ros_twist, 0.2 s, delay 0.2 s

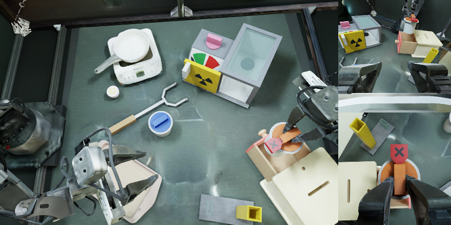R -85 -211 223, -30 52 -80, 88 48 -1, 15. L -138 85 219, 35 -84 -41, -89 -43 14, 48. Camera -222 9 732, 36 5 -93, -3 -100 -7

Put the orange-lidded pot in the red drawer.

right_twist: {linear: {x: 0.000, y: -0.006, z: -0.036}, angular: {x: -0.03, y: -0.01, z: 0.01}}
right_gripper: {position: 0.000}
left_twist: {linear: {x: 0.000, y: 0.000, z: 0.000}, angular: {x: 0.00, y: 0.00, z: 0.00}}
left_gripper: {position: 0.048}
